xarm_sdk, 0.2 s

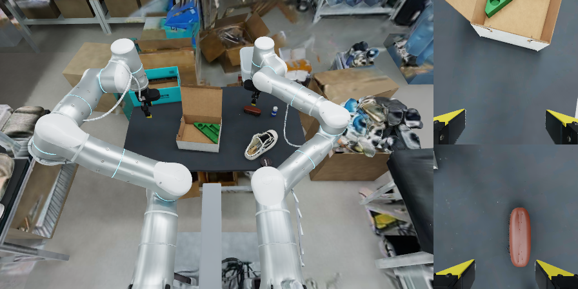R 909 -243 157, 0 0 -100, 93 -36 0, 62. L 739 392 270, 0 0 -100, -99 -12 0, 85. Camera -117 -18 1266, 53 2 -85, 0 -100 -2
right.set_servo_cartesian([908.6, -243.1, 157.1, 179.9, -0.1, 68.7])
right.set_gripper_position(615)
left.set_servo_cartesian([738.8, 392.4, 270.1, -179.9, 0.2, -83.0])
left.set_gripper_position(843)

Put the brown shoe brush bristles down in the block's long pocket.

right.set_servo_cartesian([915.7, -246.0, 154.2, 179.9, -0.1, 68.5])
right.set_gripper_position(612)
left.set_servo_cartesian([738.8, 392.4, 270.3, -180.0, 0.1, -82.9])
left.set_gripper_position(847)
